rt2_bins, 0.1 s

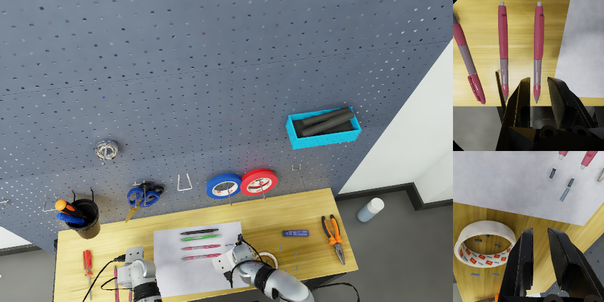R 309 -105 52, 27 -5 -96, 89 40 23, 16. L 237 204 40, 4 0 -100, 13 -99 0, 19. Camera 73 -33 1132, 49 -3 -87, -5 -100 1

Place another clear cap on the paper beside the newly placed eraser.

0 128 120 127 123 128 142 202 128 128 128 128 128 128 194
